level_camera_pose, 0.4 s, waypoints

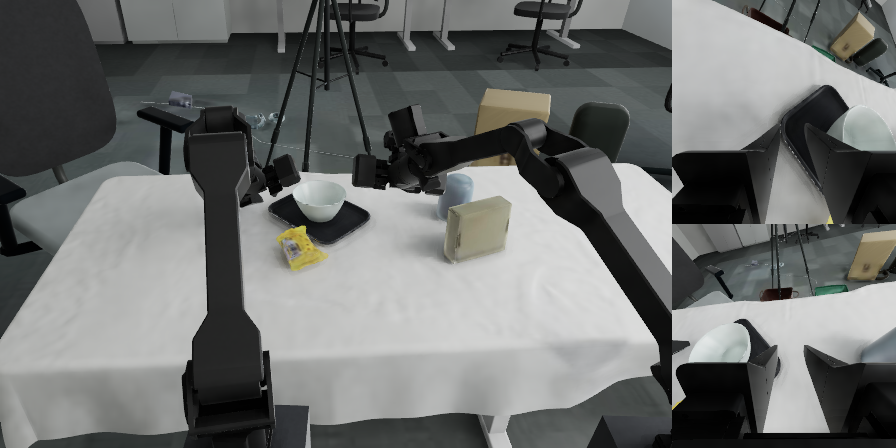R 112 509 918, -21 60 77, 97 19 12, 30. L -148 560 942, 23 75 62, 92 -38 13, 27. Camera 612, 0 56 83, 100 -1 0
R528627480479560577597519512030 L463640485523575562592462513027

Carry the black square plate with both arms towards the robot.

R520639479476559577597521514030 L463640486523575562592462513027
